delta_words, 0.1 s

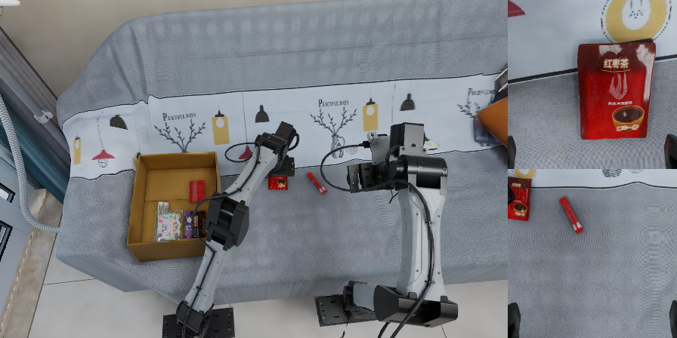R 280 682 394, -6 88 47, 99 1 12, 98. L 39 901 549, -1 96 27, 100 2 -3, 98. Camera 985, -2 85 53, 100 3 0

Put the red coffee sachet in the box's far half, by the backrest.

R right 0 tipaway 0 L right 19 down 10 away 9 tipaway 1 tipright 1 open 1
